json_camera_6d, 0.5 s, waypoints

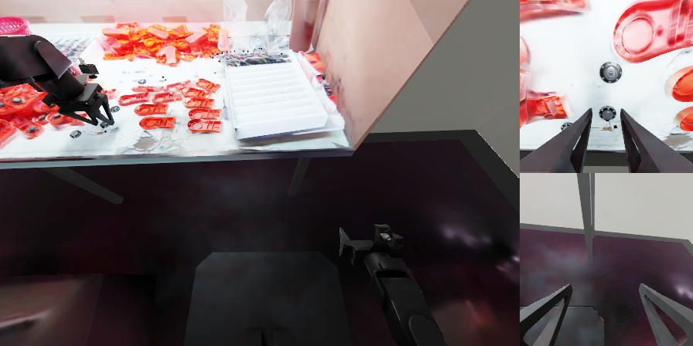R 289 168 501, 8 -45 89, 99 -8 -12, 99. L -436 -144 480, 1 49 87, 100 -2 1, 42. Base. Camera 353, -1 -50 -87
{"right": {"position": [0.289, 0.168, 0.501], "rotation": [-0.127, -0.890, -0.438, 0.989, -0.080, -0.124], "gripper": 0.099}, "left": {"position": [-0.436, -0.144, 0.480], "rotation": [-0.025, -0.872, 0.488, 1.000, -0.024, 0.008], "gripper": 0.042}, "base": [0.000, 0.000, 0.000]}

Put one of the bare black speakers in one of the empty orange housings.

{"right": {"position": [0.289, 0.168, 0.501], "rotation": [-0.128, -0.890, -0.437, 0.989, -0.081, -0.124], "gripper": 0.099}, "left": {"position": [-0.435, -0.144, 0.480], "rotation": [-0.024, -0.871, 0.491, 1.000, -0.023, 0.007], "gripper": 0.010}, "base": [0.000, 0.000, 0.000]}
